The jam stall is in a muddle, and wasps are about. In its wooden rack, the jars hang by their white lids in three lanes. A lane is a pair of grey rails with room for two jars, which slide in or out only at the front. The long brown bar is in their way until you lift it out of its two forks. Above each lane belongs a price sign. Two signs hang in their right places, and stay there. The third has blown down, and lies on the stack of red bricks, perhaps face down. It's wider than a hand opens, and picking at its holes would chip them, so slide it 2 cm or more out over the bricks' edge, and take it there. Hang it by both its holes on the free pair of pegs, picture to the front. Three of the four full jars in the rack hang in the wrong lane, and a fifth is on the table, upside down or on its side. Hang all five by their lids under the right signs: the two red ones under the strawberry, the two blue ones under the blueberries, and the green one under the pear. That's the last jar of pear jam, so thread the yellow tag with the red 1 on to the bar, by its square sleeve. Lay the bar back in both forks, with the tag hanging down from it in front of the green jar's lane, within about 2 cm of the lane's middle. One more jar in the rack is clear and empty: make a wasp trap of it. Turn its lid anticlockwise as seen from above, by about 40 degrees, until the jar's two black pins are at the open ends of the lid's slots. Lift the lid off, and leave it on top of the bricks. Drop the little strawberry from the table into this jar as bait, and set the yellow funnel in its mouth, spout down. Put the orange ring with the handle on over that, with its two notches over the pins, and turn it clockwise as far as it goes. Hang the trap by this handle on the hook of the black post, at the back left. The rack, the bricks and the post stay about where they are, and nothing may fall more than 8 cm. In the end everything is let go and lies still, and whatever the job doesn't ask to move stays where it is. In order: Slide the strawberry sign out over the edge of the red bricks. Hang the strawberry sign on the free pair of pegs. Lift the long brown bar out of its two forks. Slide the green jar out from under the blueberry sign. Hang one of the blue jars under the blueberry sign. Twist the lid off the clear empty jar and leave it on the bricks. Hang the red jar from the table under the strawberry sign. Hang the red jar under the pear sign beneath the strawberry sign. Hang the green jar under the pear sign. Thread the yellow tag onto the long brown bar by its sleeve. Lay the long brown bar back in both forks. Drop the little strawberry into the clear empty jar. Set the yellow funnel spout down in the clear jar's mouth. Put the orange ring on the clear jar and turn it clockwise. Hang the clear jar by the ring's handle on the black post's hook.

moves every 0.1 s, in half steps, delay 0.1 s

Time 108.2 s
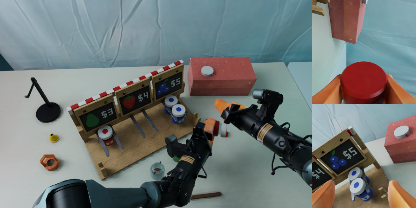C553 R546634350453533582579557523063 L539651344550510586483404522046

R491490449495500518500 L487460511492490471490
R493492455495500516500 L487458511492488469490
R495494460495500514500 L487460511490490467490
R494496466495500512500 L487462511492490471490
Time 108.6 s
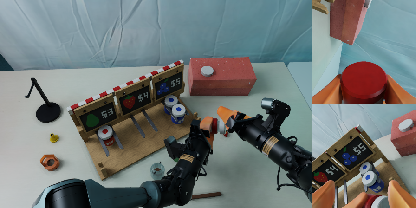C553 R545632343451531582575563521063 L538650344549511587473408527046

R495500478497498508500 L485462511488490465490
R495504488498498506500 L483460513485486459490
R496504494 L481460515481486453490
R496506494 L481460515479484449490
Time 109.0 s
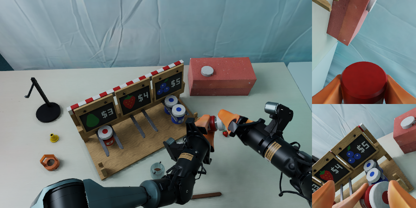C553 R545631341451530582573565520063 L537649345546511588458415533046

R498506494 L481462515479486451490
R498506496 L483464515479486451490
R498504496 L485466513484488461490
R498504498 L489470511488490469490
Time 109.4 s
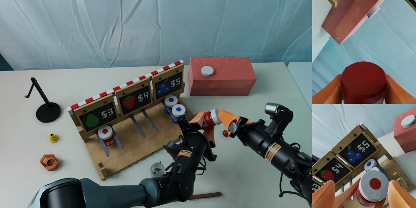C553 R545631340450529581572566521063 L534647347542512590438432538046

L494472508493494480490
L496474504497496486490
L496474504501498490490
L496474504501498492490
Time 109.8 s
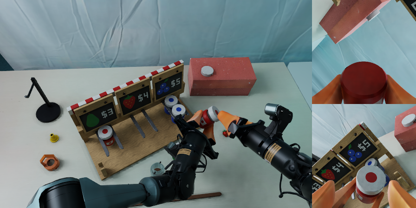C553 R544631340450529581572566521063 L534647348541513590432438540046

L496474504501498492490
L498474502501498492490
L498478502500498494490
L498486502
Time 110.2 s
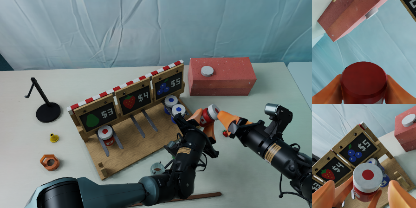C553 R544631340450529581572566521063 L533645348541512590431439539046

L498494502
hold
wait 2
R493506516
R486512527
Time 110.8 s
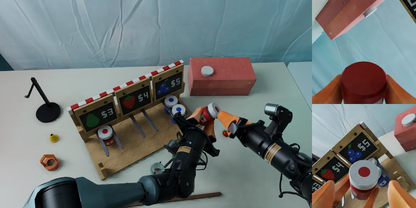C553 R544632340449530581572566520063 L533644348540512591430440539046

R486510527500500502500
R490504529
R492500530
R492498532
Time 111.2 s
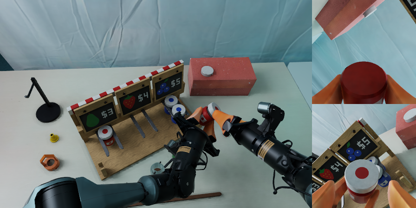C553 R542635343448530580571568520063 L533644348540512591430440539046

R494496528
R494496526
R494496524
R494494524
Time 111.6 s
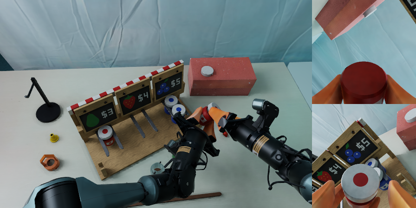C553 R540636346448530580571568520063 L533644348540512591430440539046

R494494524
R497492520
R499492514
R501490510
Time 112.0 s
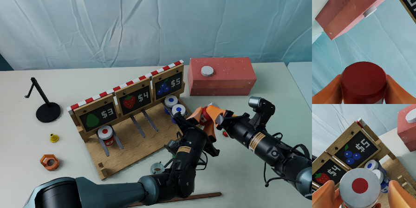C553 R539637348448530580571568520063 L533644348540512591430440539046

R501490508
R501490508
R501490508
R501492508
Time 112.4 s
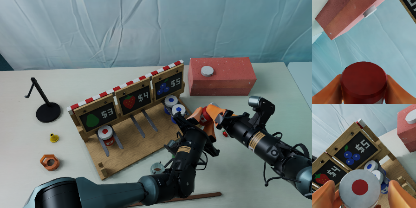C553 R539636349449530580571568520063 L533644348540512591430440539046

R502494504
hold
hold
hold
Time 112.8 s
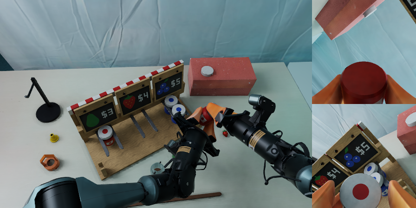C553 R539636349449530581571567520063 L533644348540512591430440539046

R500500500500502500460
R500500500500502500460
R500500500500500500460
R500500498500500500460
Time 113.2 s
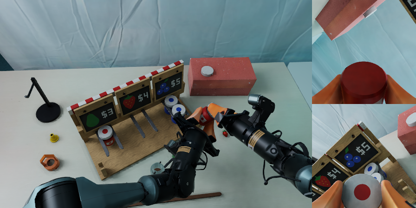C553 R539635349449530581571567520045 L533644348540512591430440539046

R500500498500500500460
R500500500500500500460
hold
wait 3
L500498498502500500518
